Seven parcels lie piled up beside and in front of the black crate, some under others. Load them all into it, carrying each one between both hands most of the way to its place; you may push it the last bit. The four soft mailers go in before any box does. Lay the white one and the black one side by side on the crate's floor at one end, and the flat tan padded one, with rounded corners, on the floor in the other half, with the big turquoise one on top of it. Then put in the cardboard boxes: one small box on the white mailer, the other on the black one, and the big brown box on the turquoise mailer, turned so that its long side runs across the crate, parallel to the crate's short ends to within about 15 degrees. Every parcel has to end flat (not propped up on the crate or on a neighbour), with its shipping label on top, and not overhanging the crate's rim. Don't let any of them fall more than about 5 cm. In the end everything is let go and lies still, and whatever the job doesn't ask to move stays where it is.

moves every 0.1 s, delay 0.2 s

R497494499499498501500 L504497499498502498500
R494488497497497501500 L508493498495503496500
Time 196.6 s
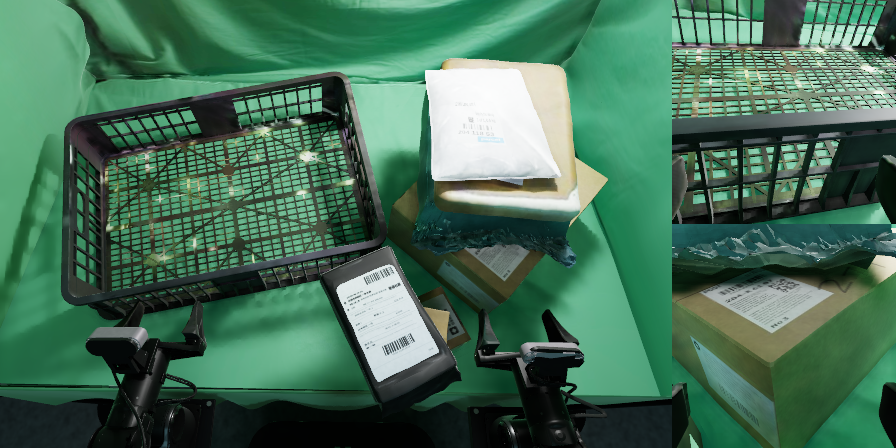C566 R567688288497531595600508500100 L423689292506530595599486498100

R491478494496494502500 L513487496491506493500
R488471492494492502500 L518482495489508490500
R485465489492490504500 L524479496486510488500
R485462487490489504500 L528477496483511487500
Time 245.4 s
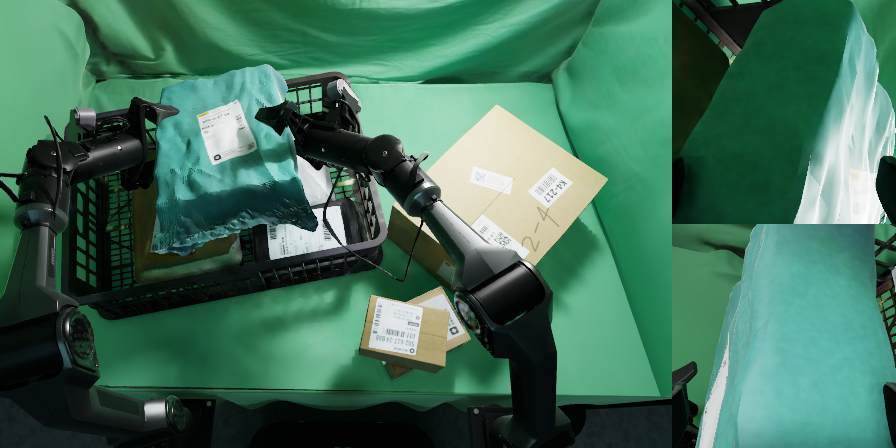C566 R466668366421535550541591502100 L417668363540562567535422552100

R407493452502488508500 L494524503499497491500
R410493447503488507500 L499525503499498491500
R417493444504489507500 L507526502500499492500
R423494442504489507500 L514527502501500492500
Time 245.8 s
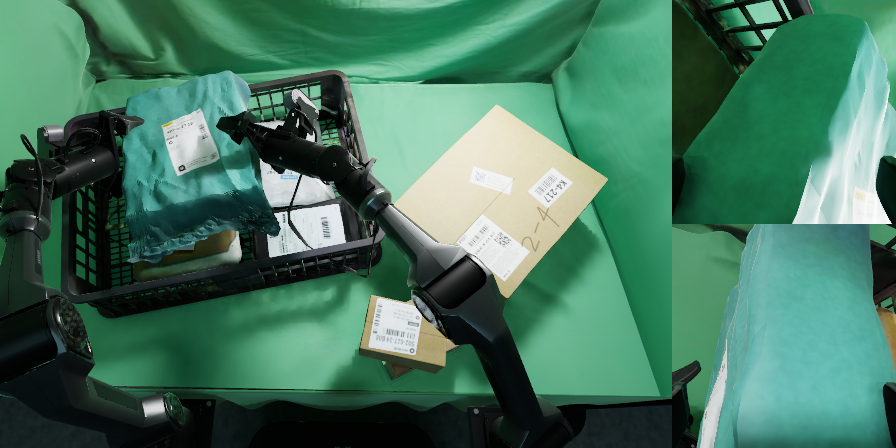C566 R448676368420532550541591508100 L399677364528563572532423555100

R432491440504489507500 L525523502501503491500
R438487439503489507500 L533518503501505490500
R445480439503488508500 L541510503501507489500
R448474439502487509500 L545505503501508489500
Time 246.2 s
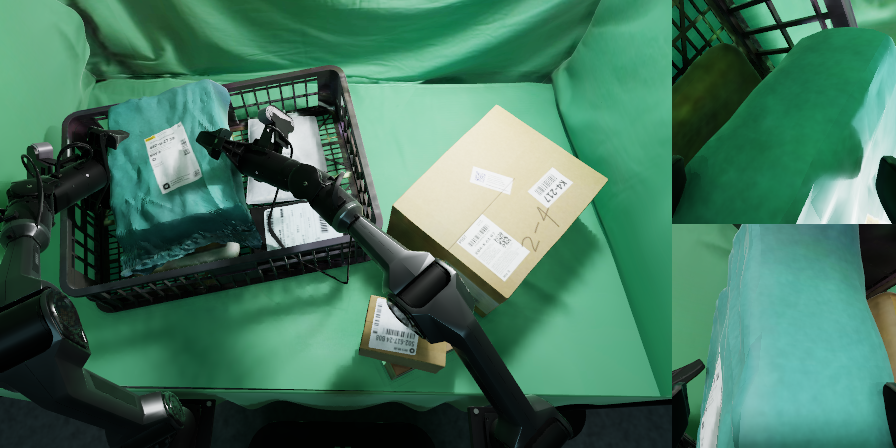C566 R438685368421530553543589514100 L389687364517563576532424556100

R450474439501487508500 L548502503501509488500
R451475439500487508500 L550501503501510488500
R463500454497490503500 L541510501498508488500
R474524468494493499500 L531518498496506489500
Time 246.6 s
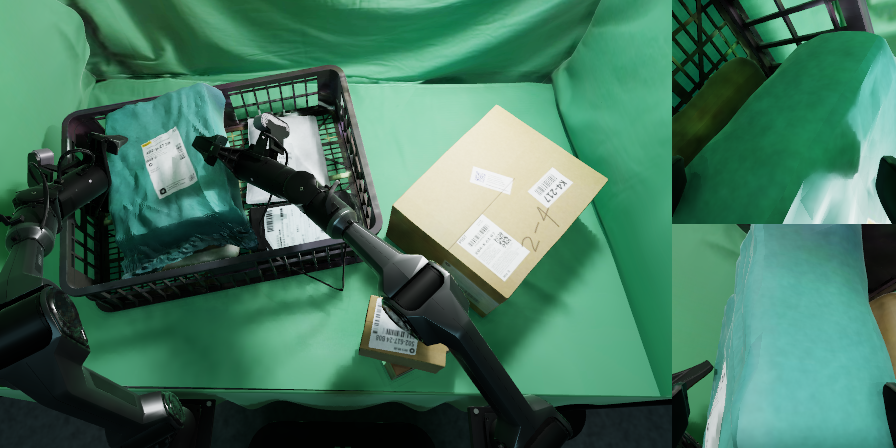C566 R436686368421527555543589518100 L387690364513563577533424556100

R491522488495497498500 L516514496496503491500
R507514507497502499500 L499507495498499495500
R510494506 L495502495499499495500
R514488506 L490501494499500496500
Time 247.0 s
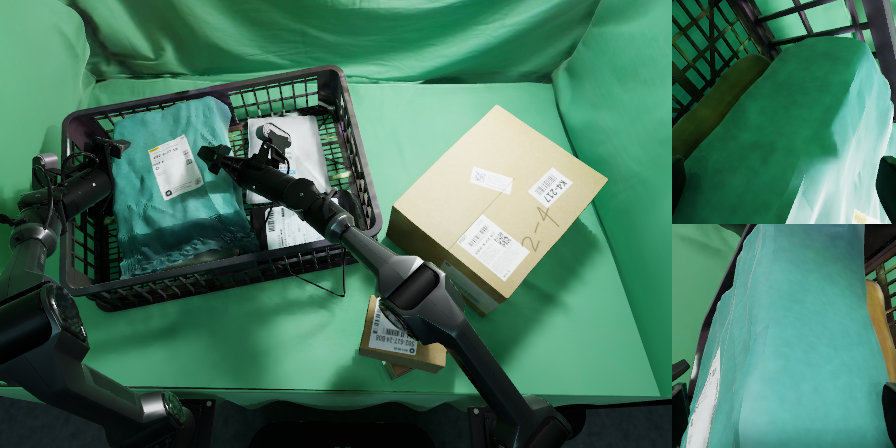C566 R436695367423532555545588513100 L387693364513564576532425558100

R511479504503500502500 L493491495501500497500
R507467504505500503500 L496482496504501500500
R503448501508500505500 L500465497507501503500
R500435499509500507500 L502449497511501505500
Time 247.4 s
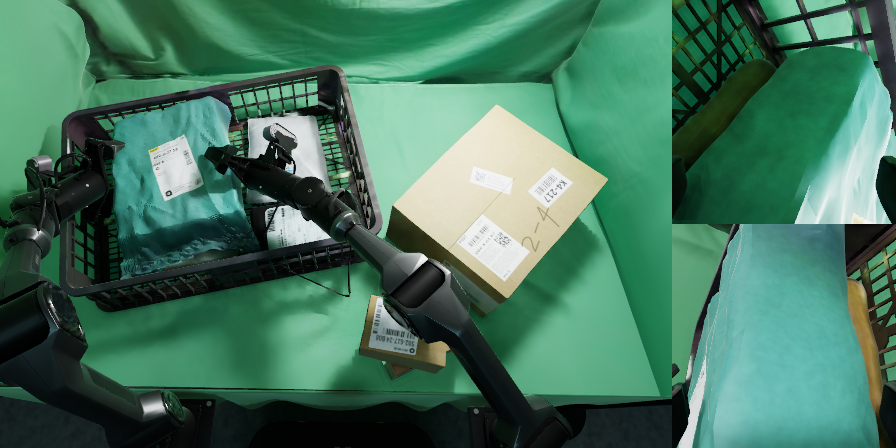C566 R439696368422532554544589511100 L385693363514564576529424558100

R500426498511500508500 L502437498513501506500
R500422498512500509500 L501434498514501507500
R500440498509500507500 L501454498510501505500
R500461498506500504500 L502476497505501502500
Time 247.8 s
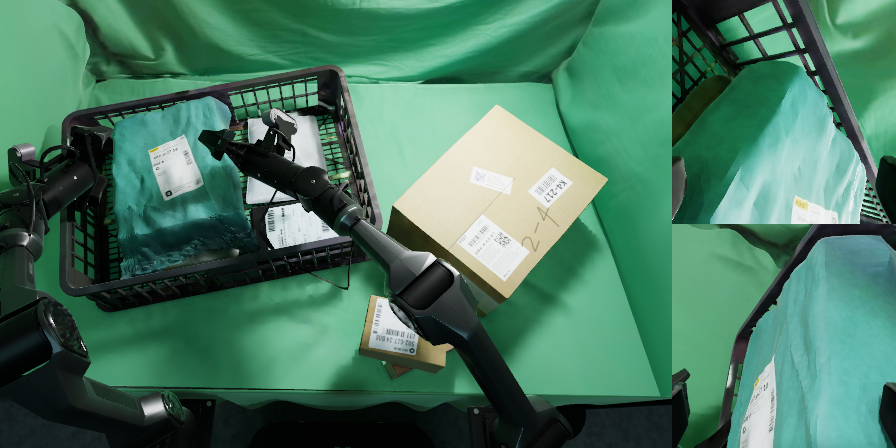C566 R439680369421523556539590518100 L385678363510555583534420550100

R500477498503500502500 L501492497
R500485498 L501496497
R500484498503500502500 L501496497
R500484499503501502500 L501496497
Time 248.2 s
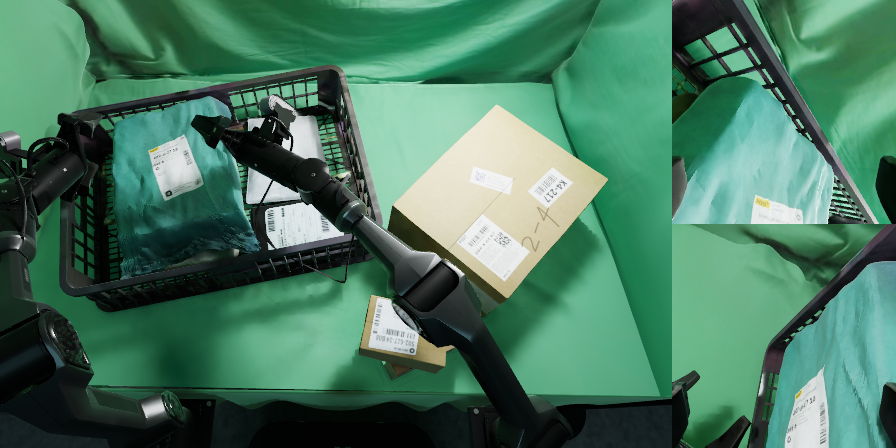C566 R439672369420518557536591521100 L385670363508551586537418545100

R500484499503501501500 L501496497
R500486499 L501496497
R500485499 L501497498
R500485499503501501500 L501498498
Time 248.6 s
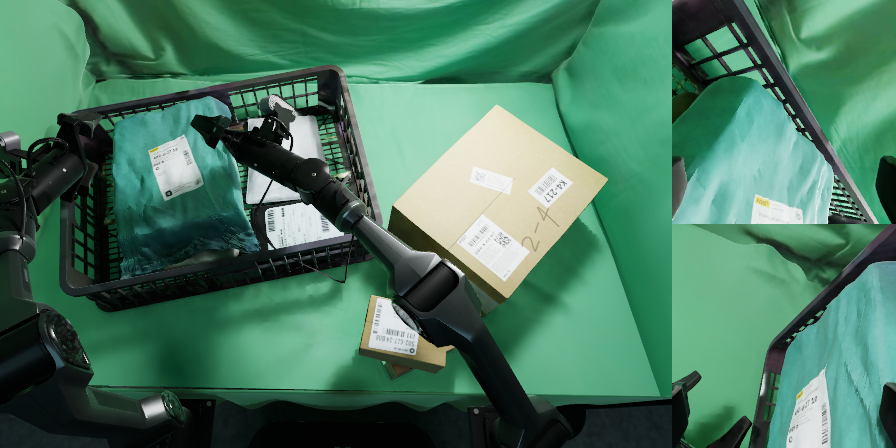C566 R439671369420518557536591522100 L385670363509551586537418545100

R500484499503501502500
R500484499503500502500
R500485498503500501500
R500485499
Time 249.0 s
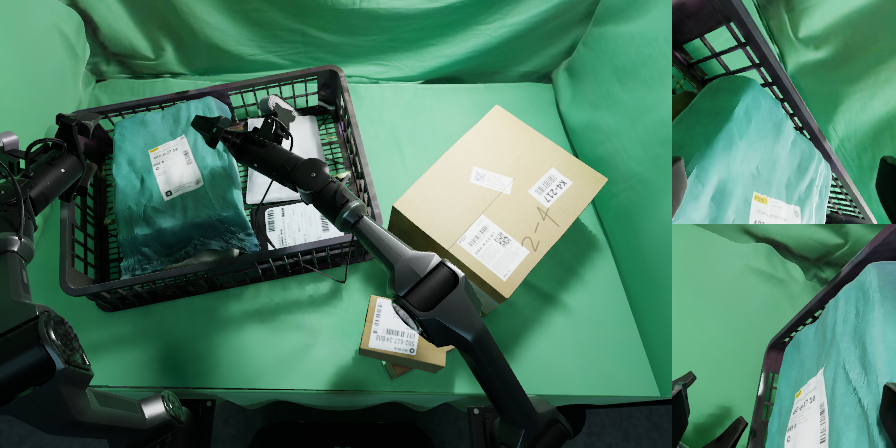C566 R439671369420518557536591522100 L385669363509550586537418544100

R500486499
R500485499503501501500
R500484499503501502500
R500485499503501501500
